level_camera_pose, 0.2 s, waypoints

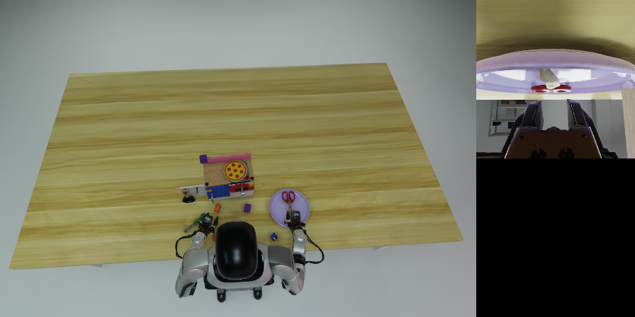R 237 1252 363, -6 50 87, -100 0 -7, 23. L -134 1262 348, 30 49 81, -94 0 35, 39. Camera 1299, -1 89 46, 100 1 0
R559813341494550587400500493023 L466816337530549581406500535039

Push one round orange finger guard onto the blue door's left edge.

R559813341493550586400499493023 L467816336531550581407501536040
